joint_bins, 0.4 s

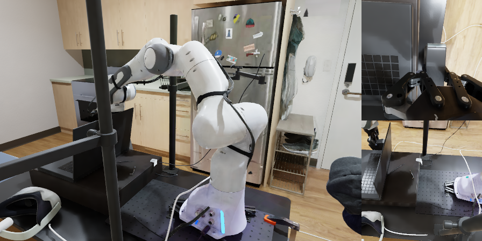R joints 153 45 8 -82 -6 125 161, 676 -264 105, 0 0 -100, -1 -100 0, 39. Camera -149 623 574, 43 -85 -30, -89 -45 0

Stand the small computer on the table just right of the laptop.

128 131 128 128 128 131 128 0
